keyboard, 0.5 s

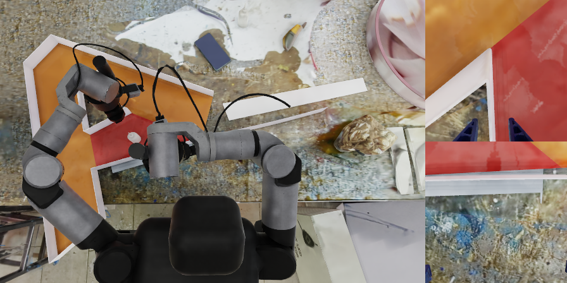R -90 907 118, -4 99 13, 96 0 29, 103. L -311 1007 289, 0 100 -1, 49 -1 -87, 25. Camera 1068, 4 98 18, 100 -4 0

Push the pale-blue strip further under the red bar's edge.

L> a7 r46 s7 z21
